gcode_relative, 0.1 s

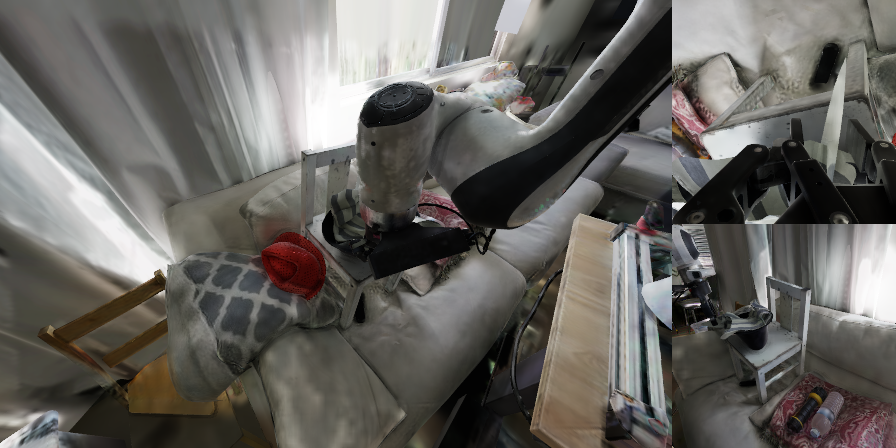R 474 223 357, 7 -21 -98, 57 81 -13, 35. Camera 325 511 757, 52 -52 -68, -74 -67 -6

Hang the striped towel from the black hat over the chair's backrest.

G91 G1 X0.0 Y0.0 Z0.0 A0.1 B0.1 C0.1 S0.0
